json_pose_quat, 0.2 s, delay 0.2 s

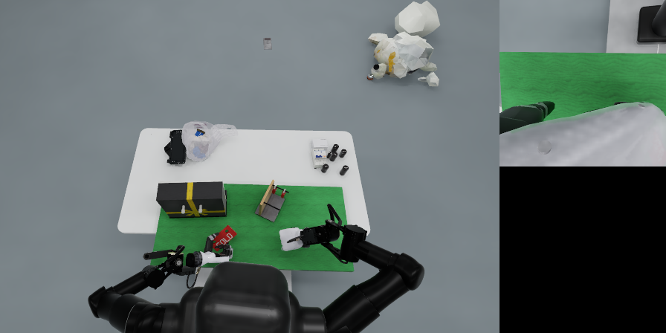R 275 -209 153, -25 -31 -92, -5 95 -31, 67, tips -57 100 189, -60 185 202, -63 120 151, -83 124 141, -103 129 132. L 310 101 95, 89 -13 -43, -41 -63 -66, 59, tips 35 101 188, 37 193 197, 43 126 147, 64 131 139, 85 135 132. Camera 34 -18 1286, 47 1 -88, 4 -100 1
{"right": {"position": [0.275, -0.209, 0.153], "rotation": [0.129, 0.004, -0.979, 0.159], "gripper": 0.067, "thumb": [-0.057, 0.100, 0.189], "index": [-0.060, 0.185, 0.202], "middle": [-0.063, 0.120, 0.151], "ring": [-0.083, 0.124, 0.141], "little": [-0.103, 0.129, 0.132]}, "left": {"position": [0.310, 0.101, 0.095], "rotation": [0.178, -0.749, 0.391, -0.504], "gripper": 0.059, "thumb": [0.035, 0.101, 0.188], "index": [0.037, 0.193, 0.197], "middle": [0.043, 0.126, 0.147], "ring": [0.064, 0.131, 0.139], "little": [0.085, 0.135, 0.132]}}

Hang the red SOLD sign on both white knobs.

{"right": {"gripper": 0.074, "thumb": [-0.057, 0.101, 0.189]}, "left": {"position": [0.297, 0.164, 0.120], "rotation": [0.246, -0.568, 0.550, -0.562], "gripper": 0.013, "middle": [0.043, 0.126, 0.146]}}
